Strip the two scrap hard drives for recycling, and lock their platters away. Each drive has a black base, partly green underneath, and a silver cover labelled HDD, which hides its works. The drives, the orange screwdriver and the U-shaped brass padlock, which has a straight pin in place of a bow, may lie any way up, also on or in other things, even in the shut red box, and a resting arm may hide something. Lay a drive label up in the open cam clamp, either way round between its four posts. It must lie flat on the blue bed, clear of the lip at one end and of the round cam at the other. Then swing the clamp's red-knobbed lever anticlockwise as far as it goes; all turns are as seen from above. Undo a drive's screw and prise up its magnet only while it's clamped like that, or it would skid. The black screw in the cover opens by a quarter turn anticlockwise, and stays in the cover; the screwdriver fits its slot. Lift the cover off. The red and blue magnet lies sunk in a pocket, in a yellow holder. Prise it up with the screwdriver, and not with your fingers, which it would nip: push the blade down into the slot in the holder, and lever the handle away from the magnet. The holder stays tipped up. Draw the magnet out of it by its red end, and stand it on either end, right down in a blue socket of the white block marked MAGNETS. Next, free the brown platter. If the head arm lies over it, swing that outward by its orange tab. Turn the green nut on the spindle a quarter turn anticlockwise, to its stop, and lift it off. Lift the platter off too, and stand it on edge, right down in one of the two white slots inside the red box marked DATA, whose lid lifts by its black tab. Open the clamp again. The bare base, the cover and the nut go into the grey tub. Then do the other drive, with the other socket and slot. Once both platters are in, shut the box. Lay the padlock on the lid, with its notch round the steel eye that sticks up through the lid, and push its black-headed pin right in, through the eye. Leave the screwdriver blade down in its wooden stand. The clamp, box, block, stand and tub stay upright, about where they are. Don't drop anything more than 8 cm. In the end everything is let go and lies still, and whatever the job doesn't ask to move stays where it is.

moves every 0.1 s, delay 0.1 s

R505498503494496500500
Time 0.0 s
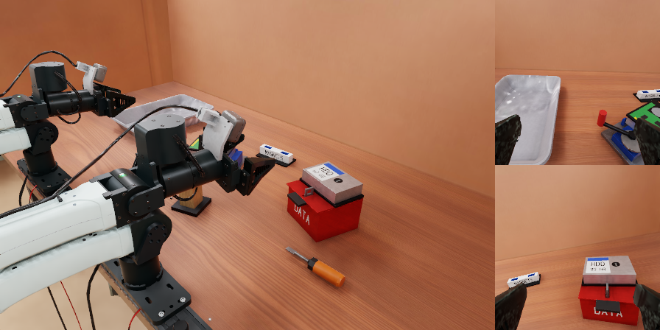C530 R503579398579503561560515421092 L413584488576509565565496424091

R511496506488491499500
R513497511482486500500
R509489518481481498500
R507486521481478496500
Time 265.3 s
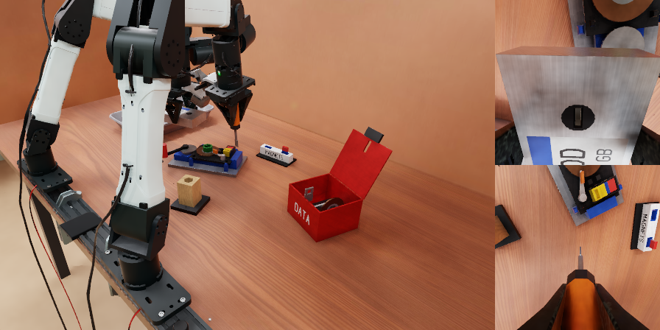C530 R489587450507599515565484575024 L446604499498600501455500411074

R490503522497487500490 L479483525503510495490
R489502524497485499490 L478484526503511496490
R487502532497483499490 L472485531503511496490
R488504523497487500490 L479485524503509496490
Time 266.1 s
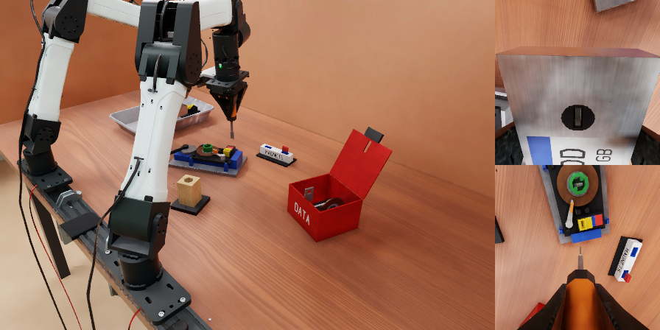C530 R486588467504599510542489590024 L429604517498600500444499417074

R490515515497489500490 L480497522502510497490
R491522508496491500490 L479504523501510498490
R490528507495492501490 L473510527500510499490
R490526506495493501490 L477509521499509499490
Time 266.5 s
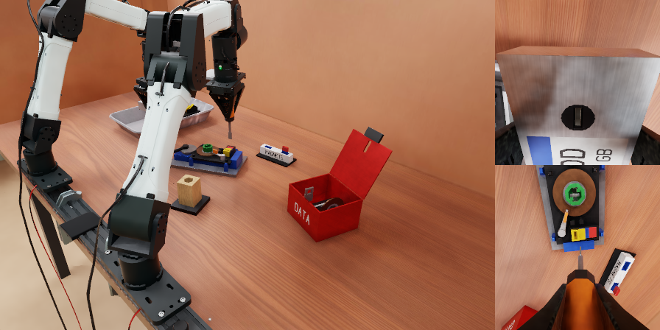C530 R485592470504600508536491593024 L422605524499600501439501421074

R490520502495495501490 L478517519499510500490
R491514500496496501490 L479521520499510499490
R491510500497497501490 L475525524499510499490
R491510500497497501490 L480518516499508500490
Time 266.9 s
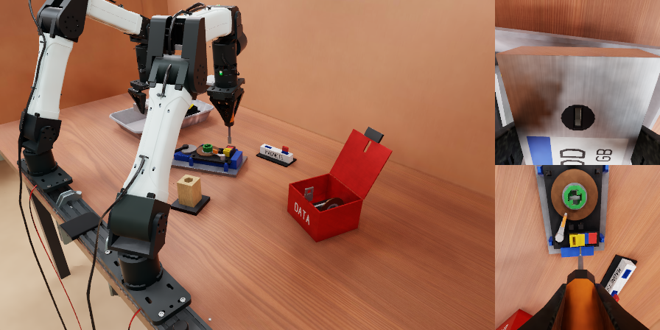C530 R485594470503600507534492594024 L415613531499600501434500424074

R491510499497498501490 L484519511499507500490
R491510499497498501490 L488519510500507499490
R492509499497498501490 L487522511499506499490
R495507499 L485520510498505500490
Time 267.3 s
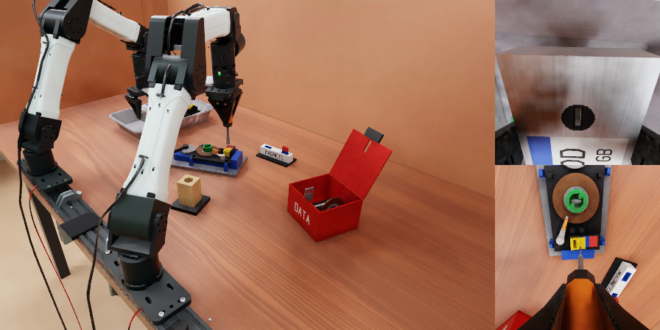C530 R483596470503600506532493594024 L412618534499600501431500427074

R498505499 L490512506499504499490
R500502498 L495510504500504499490
L497509502500503499490
L497511502
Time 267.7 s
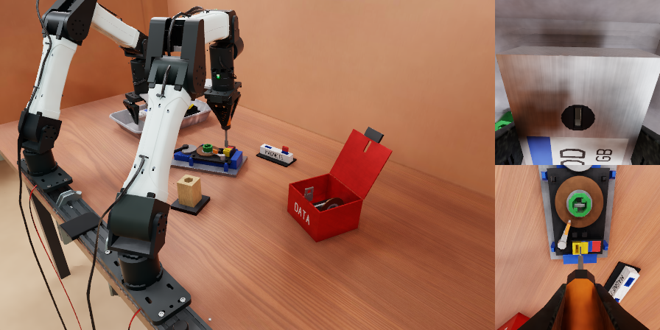C530 R483597470502600504532495595024 L411622536499600501430500429074

L496511501
L496510501
L496509501
L496509501
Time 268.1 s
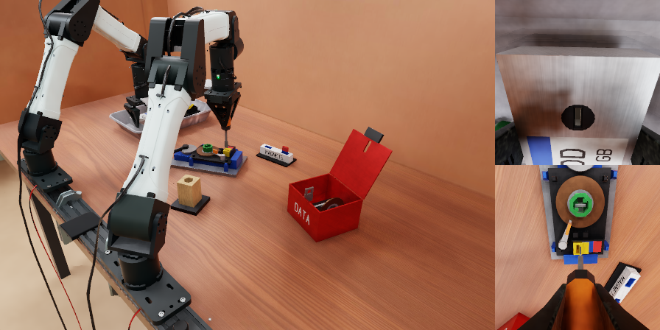C530 R483597470502600504532495595024 L411626536499600501429500429074

L496507501
L496505501
L496502502
L497501502
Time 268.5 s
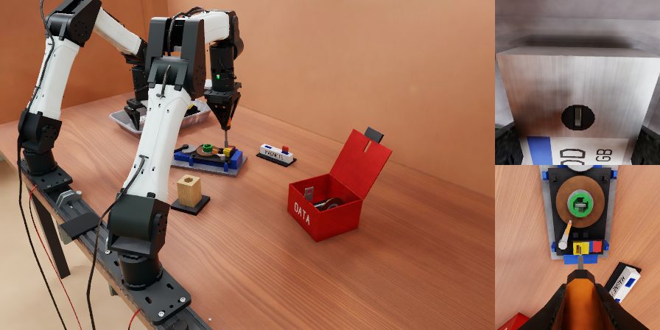C530 R483597470502600504532495595024 L411627535499600501429499429074

L497501502
L497501502
L497501502
hold
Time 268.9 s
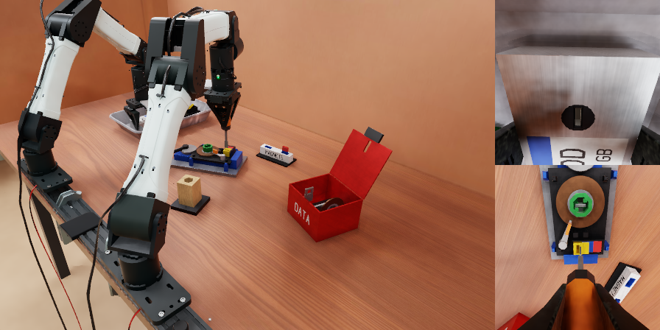C530 R483597470502600504532495595024 L410627536499600501429500430074

hold
hold
hold
hold
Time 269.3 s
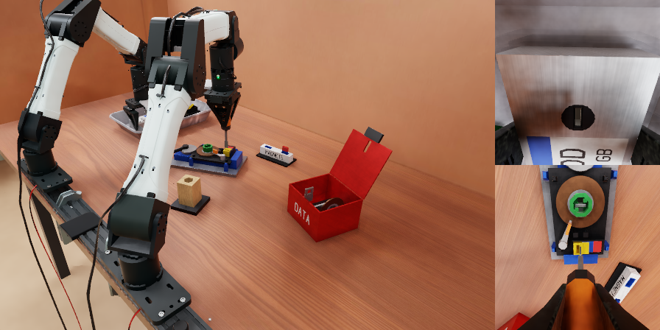C530 R483597470502600504532495595024 L409628536499600501428500430074

R503499499 L501500499500500499514
R506499498500501500490 L501500499500500499514
R505499498 L500499499500500500512
R504498499
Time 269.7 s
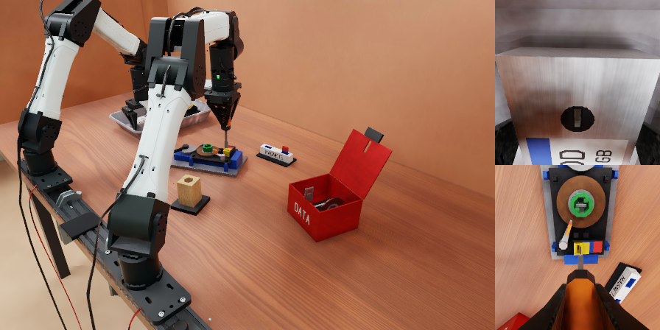C530 R482597470502600504531495595024 L410628536500600500428500430086

R504498500 L502485505504500498500
R504499500 L505471510507500496500
R504498500 L505456511509500496500
R504498500 L506443512510500495500
R503498500 L506447513510500495500
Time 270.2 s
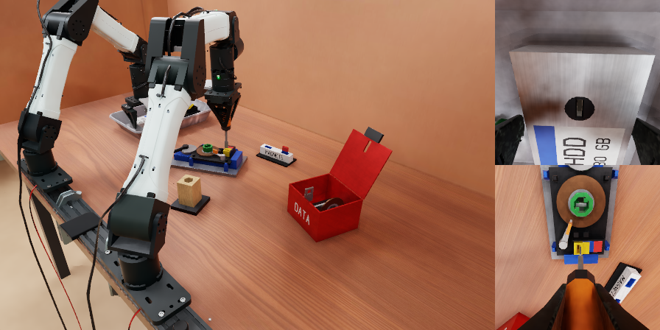C530 R483597470502600504532495595024 L410620537502600504428504430086

R502499501 L502452505509500496500
R501498501 L496459493506500497500
L494464489504500498500
L492472485503500499500
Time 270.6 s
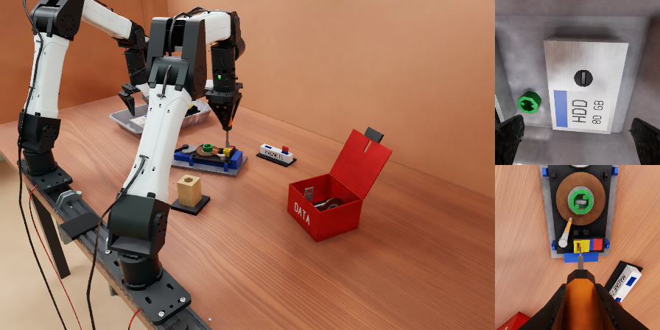C530 R483597470502600504532495595024 L409611535504600508429508431086

L492481484
L492485484
L493485487
L495485490
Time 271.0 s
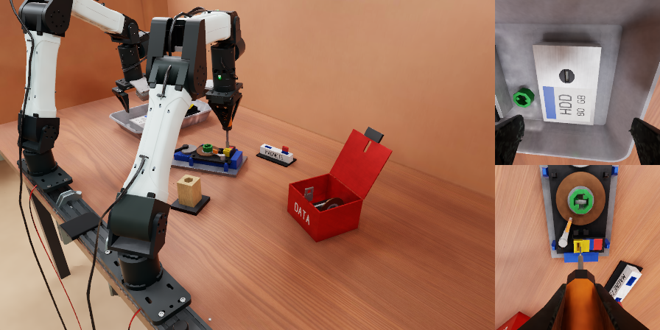C530 R483597470502600504532495595024 L407608530504600508428508431086

L495486491
L495487491
L495488491
L495487491
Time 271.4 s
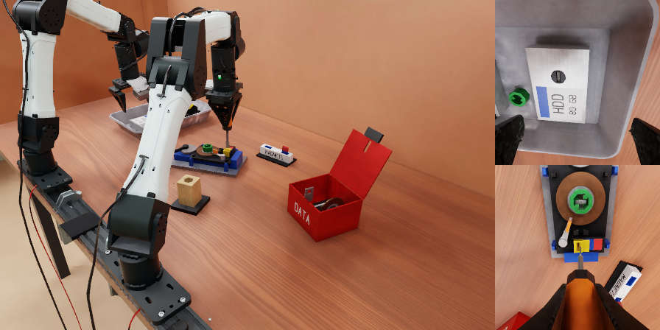C530 R483597470502600504532495595024 L406607528504600508428508431086

L496488494
L498489496
L499490498
L499491498
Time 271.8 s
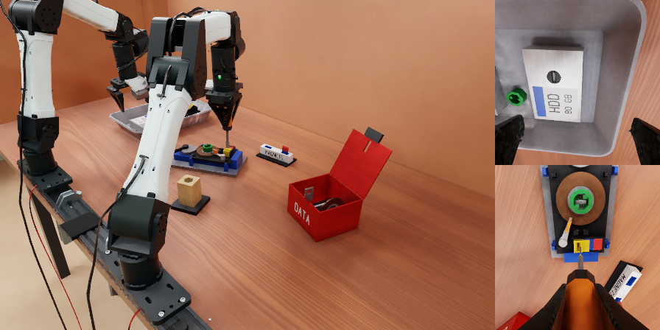C530 R483597470502600504532495595024 L405606527504600508428509431086

L499491498
L499491498
L499492499
L499495499
L500498500
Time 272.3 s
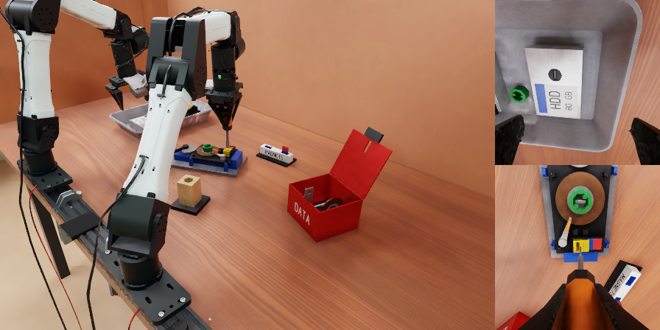C530 R483597470502600504532495595024 L405604527505599510429510431086

L500500500
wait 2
R497499500
R495499500
R495499500
R495499499
R495499499
R495499499
R496499499
R496499499
R497499499
R498499499
R498499499
R498499499
R498500499
R498500499
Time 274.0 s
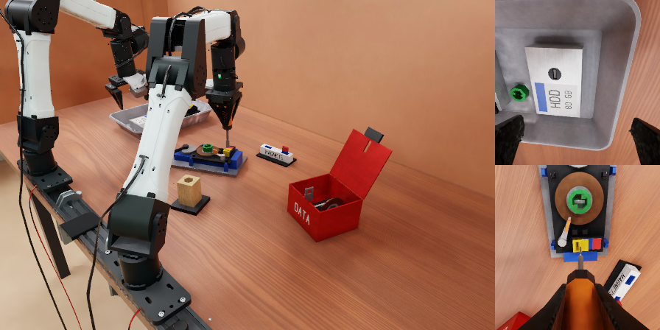C530 R483597470503600505533495594024 L405604527504599510429510431086

R498501498
R498502498
R498503499
R499503499
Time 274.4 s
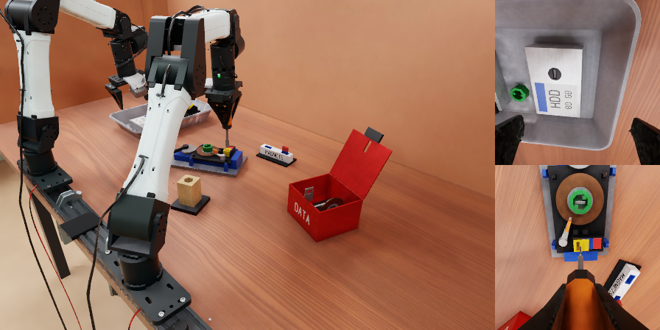C530 R483596469502600505532495594024 L405604527504599510429510431086

R500502499
hold
hold
hold
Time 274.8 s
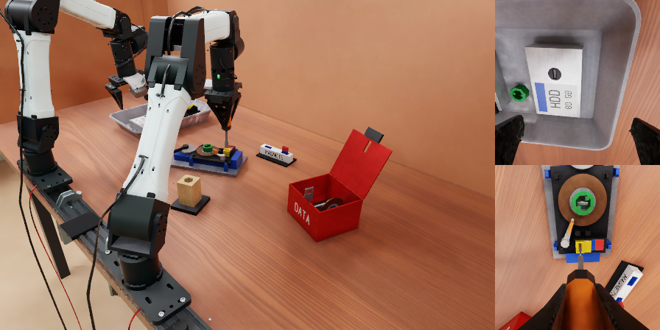C530 R483597469502600504532495595024 L405604527504599510429510431086

R500500501
R500499501
hold
hold
R500499502
R500499502
hold
hold
R500499502
R500499502
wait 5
R502504499
R503507498498501501490
R502510497496501501490
R502513497496501502490
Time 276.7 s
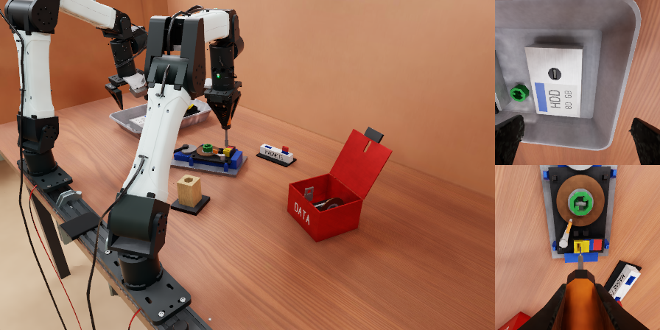C530 R483596470503600505532494594024 L405604527504599510429510431086

R503516499496501502490
R502521498495500502490
R502524498494500502490
R502522497494500502490
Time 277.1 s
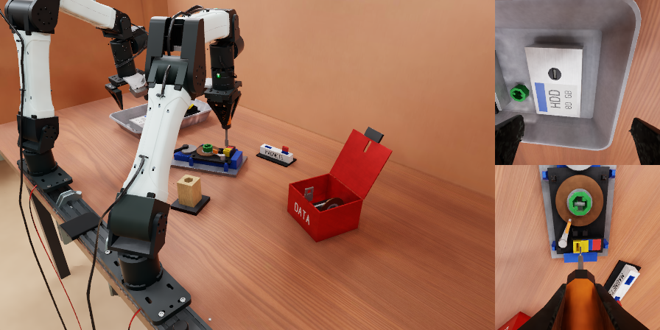C530 R483597470502600504533496594024 L405604527504599510429510431086

R502520497495500502490
R502516497496500502490
R502515497496500502490
R502515497496500502490
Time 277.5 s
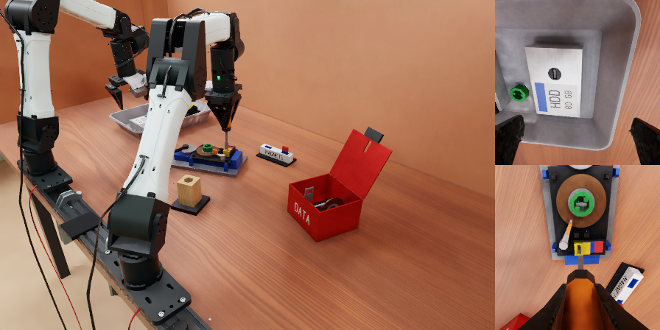C530 R483598470502600503533497594024 L405604527504599510429510431086

R502515497496500502490
R501513498496500501490
R500509498
R500505499
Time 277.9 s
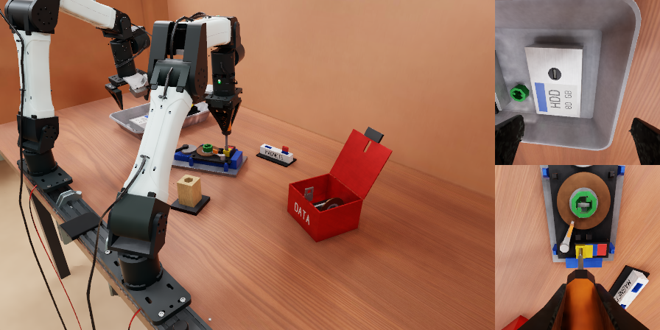C530 R483601470501600500533499595024 L405604527504599510429510431086

hold
hold
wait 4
R497493497508499498490
R495486495516497495490
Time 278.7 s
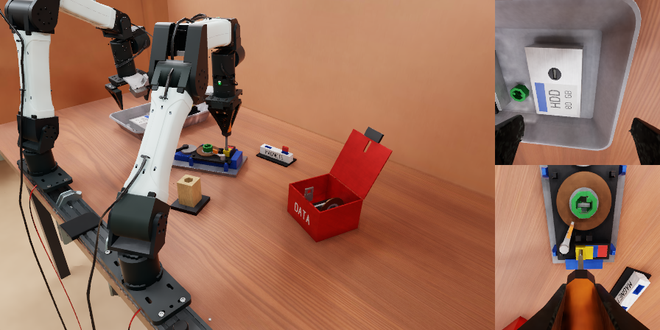C530 R483602469502600501533498595024 L405604527504599510429510431086

R494487489520497493490
R494487487523497492490
R494488486523498492490
R494489486523499492490
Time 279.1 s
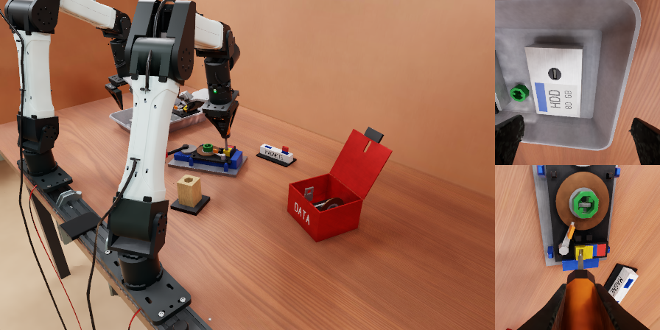C530 R482602466508597525529474592024 L405604527504599510429510431086

R494490487523500492490
R494491487523500492490
R494492487523501491490
R495493487523501492490
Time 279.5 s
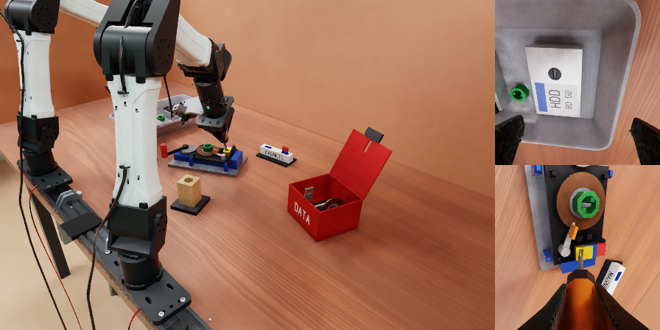C530 R481604462515587547526451583024 L405604527504599510429510431086

R495494488523501492490
R495495489523501492490
R495496489523501492490
R496497489523501492490
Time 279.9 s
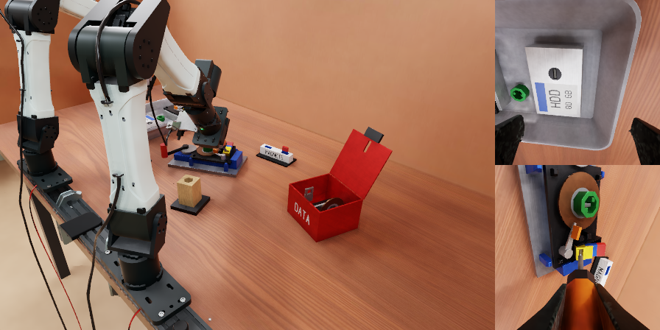C530 R479607458522569569521428566024 L405604527504599510429510431086

R497494493516501494490
R497490496509501496490
R498484496502501499490
R497479495499501500490
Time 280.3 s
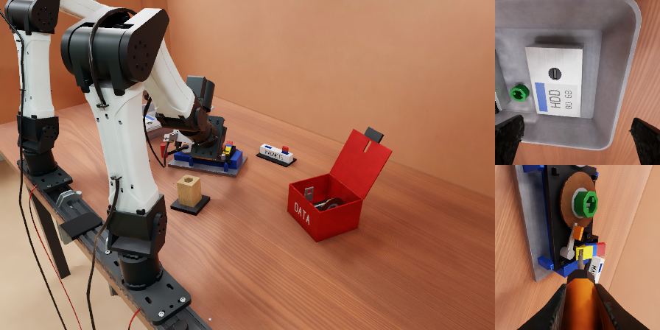C530 R479608457523564573519423561024 L405604527504599510429510431086

R498473495497501501490
R499470496498501501490
R498475496499501500490
R498478498502501499490
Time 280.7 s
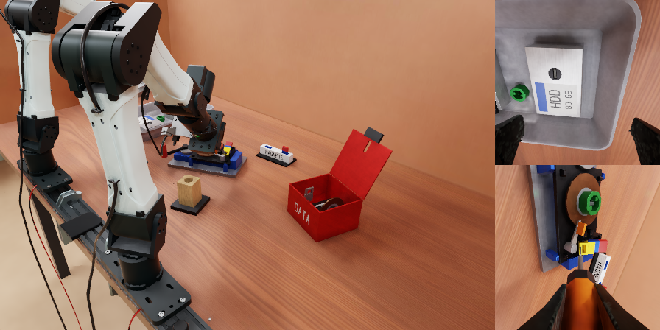C530 R478605454521573565521431570024 L405604527504599510429510431086

R497477498503501499490
R498477499503501499490
R499478502505501498490
R500479505507501498490
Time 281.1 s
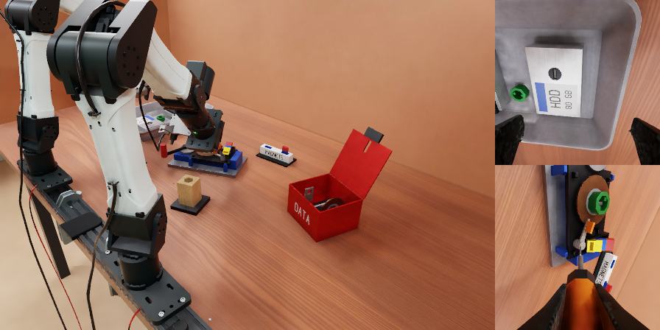C530 R477604451520576562522435573024 L405604527504599510429510431086

R500479506507501498490
R501479506507501498490
R501479506507501498490
R501479506507501498490
R501481505506501498490
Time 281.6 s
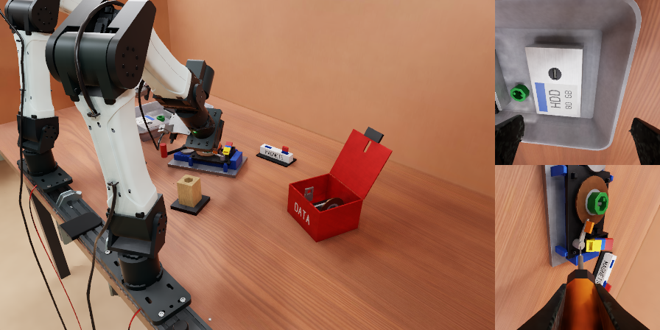C530 R477602452520574564521433571024 L405604527504599510429510431086

R501487505505502499490
R502492504503502499490
R502497502
R502498500
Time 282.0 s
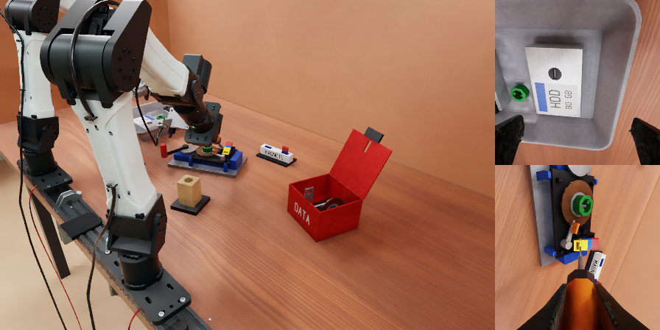C530 R477599453521572566521430569024 L405604527504599510429510431086

hold
hold
hold
R500494500501500500490
R500489500503500500490
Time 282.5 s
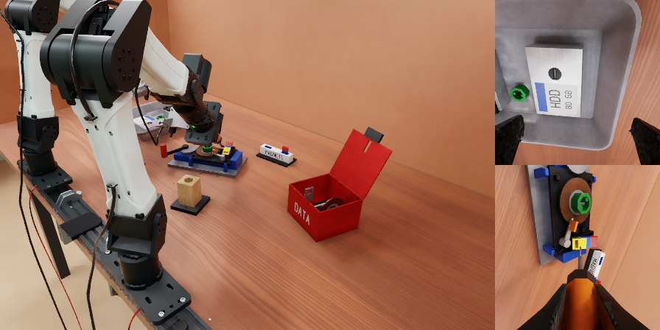C530 R477599453522571567521430568024 L405604527504599510429510431086

R497482494496499501490
R493480486489499503490
R489482481484499505490
R485486478483498506490
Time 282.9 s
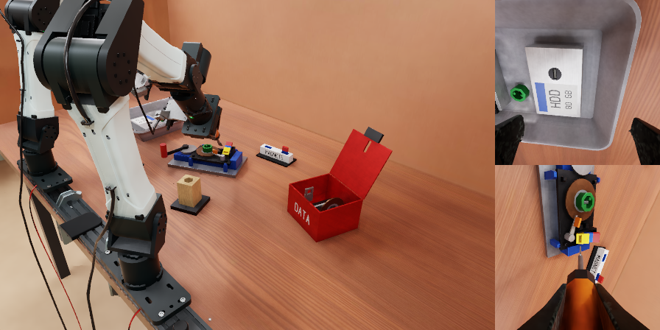C530 R475592447519581555523442578024 L405604527504599510429510431086

R484492475480498507490
R483495473479499507490
R483497474479499507490
R483502474478499508490
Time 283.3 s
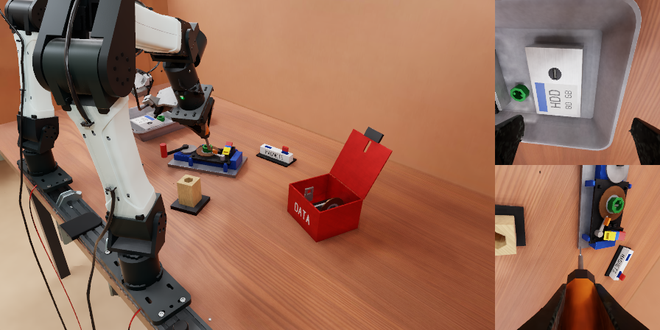C530 R470588437513592537525461588024 L405604527504599510429510431086

R488507484484499506490
R488506487485499506490
R487506484484499507490
R486507482484499507490
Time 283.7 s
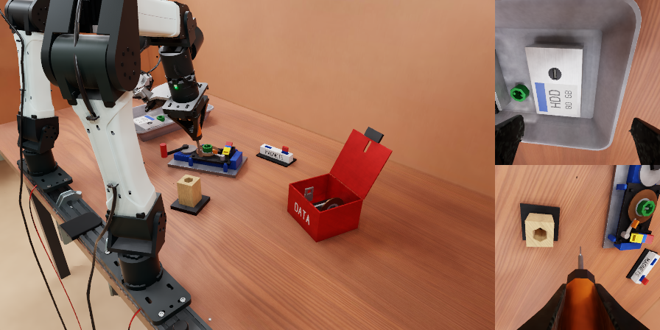C530 R467586430509598518527480594024 L405604527504599510429510431086

R489507489489499506490
R491512493491499506490
R492516494492499505490
R492518493491499505490
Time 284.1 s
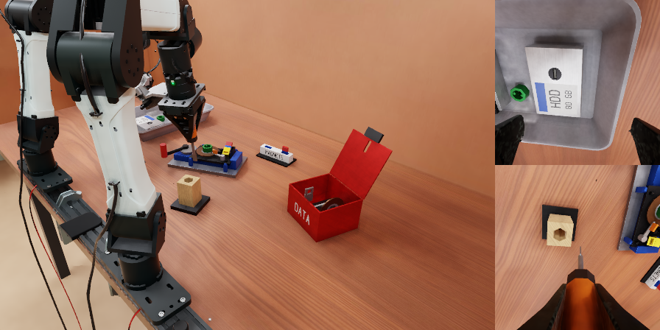C530 R466586429507599514527485595024 L405604527504599510429510431086

R492519491491499505490
R491520490491499505490
R491521489491499505490
R491523487490499506490
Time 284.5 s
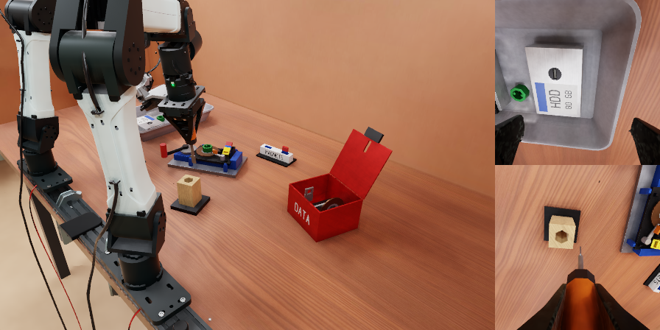C530 R465587429507599512527486595024 L405604527504599510429510431086

R492523487489499505490
R492522487490499505490
R493521488491499505490
R493519488491499505490
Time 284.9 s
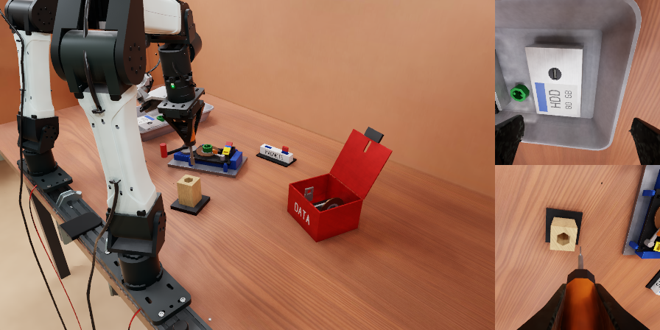C530 R465588428506599511527488596024 L405604527504599510429510431086

R493519487491499505490
R493519488491499504490
R495515490493499503490
R497509494496499502490
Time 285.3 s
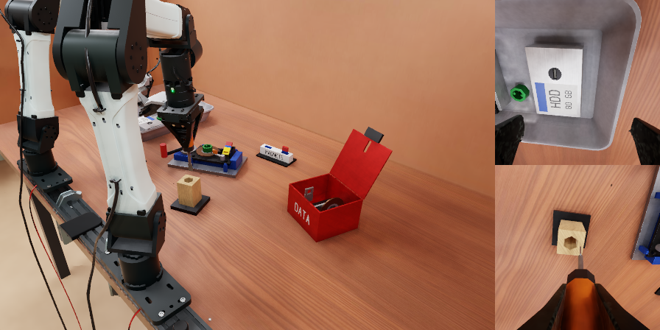C530 R464592426503600505527494596024 L405604527504599510429510431086

R498503497
R499501499
hold
hold
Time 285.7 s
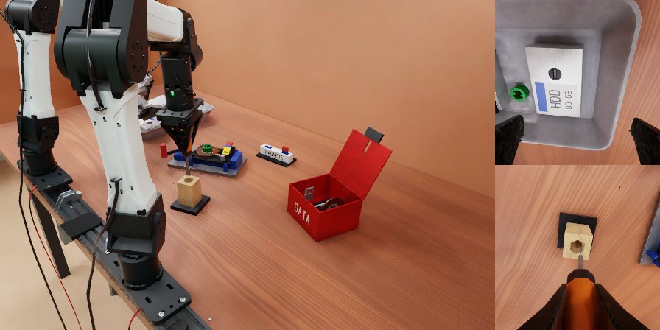C530 R463593425502600504527496596024 L405604527504599510429510431086

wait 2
R500508500497500500490
R500515499493500501490
R500522499492500501490
R500523499492500501490
R500522500498500499490
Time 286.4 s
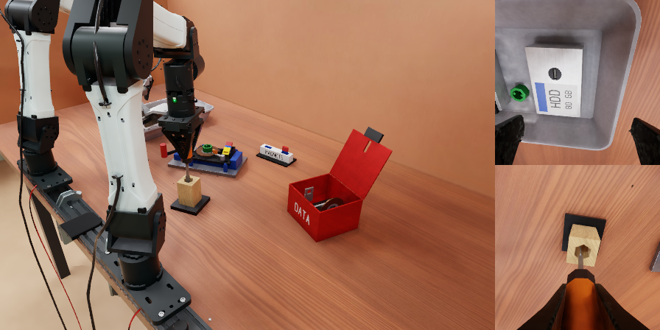C530 R463600424500600494527506596024 L405604527504599510429510431086

R500520502502500499490
R500516500503500498490
R501511501504500498490
R501505501504500498490
